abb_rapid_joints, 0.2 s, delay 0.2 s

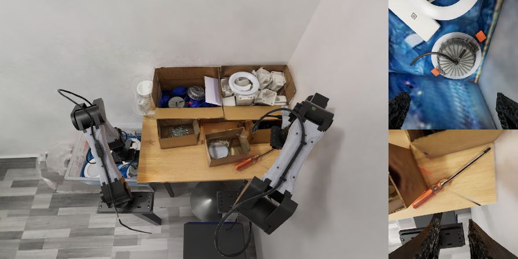R joints -36 65 67 -84 -4 -26, 157 -328 180, 16 -3 -99, -18 -98 0, 32. L joints 20 148 52 7 -1 15, 258 324 -243, 0 0 -100, 9 -100 0, 93. Camera -144 -36 848, 48 0 -88, 0 -100 0
T_ROB_R: MoveAbsJ [-35.9,64.9,67.1,-83.9,-3.8,-26.0], vmax, fine, tool0;
T_ROB_R: g_MoveTo 32.4;
T_ROB_L: MoveAbsJ [20.5,148.4,51.8,6.9,-1.1,15.0], vmax, fine, tool0;
T_ROB_L: g_MoveTo 92.8;

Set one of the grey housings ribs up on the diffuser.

T_ROB_R: g_MoveTo 31.9;
T_ROB_L: MoveAbsJ [20.4,147.2,51.6,5.8,-1.1,15.3], vmax, fine, tool0;
T_ROB_L: g_MoveTo 94.0;
